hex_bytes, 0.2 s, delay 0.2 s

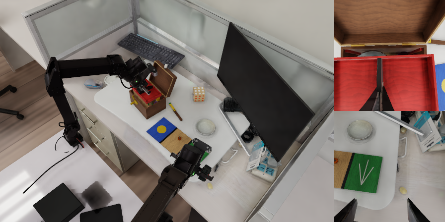R 120 911 447, 42 71 56, 80 0 -60, 62. L -104 934 848, 37 88 29, 62 0 -78, 5. Camera 1063, 0 79 61, 100 0 0

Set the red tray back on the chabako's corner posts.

80080080080080080045D80C7FD7FA7F58017FAFFF
